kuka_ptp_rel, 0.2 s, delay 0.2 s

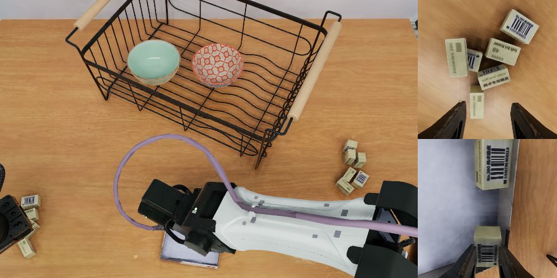R joints 63 108 67 -40 24 -21, 225 -16 31, 42 -7 -91, 90 -13 42, 19. L joints 9 59 33 -51 0 -29, 181 333 60, 21 3 -98, 61 -79 10, 40. Camera 0 -9 721, 49 0 -87, 0 -100 0

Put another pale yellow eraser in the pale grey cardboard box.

R: PTP_REL {A1 -0.70, A2 -0.32, A3 -0.80, A4 0.75, A5 -0.09, A6 -0.69}
R: GRIP(12.4)
L: PTP_REL {A1 -0.01, A2 0.01, A3 0.00, A4 0.10, A5 -0.05, A6 -0.24}
L: GRIP(40.0)
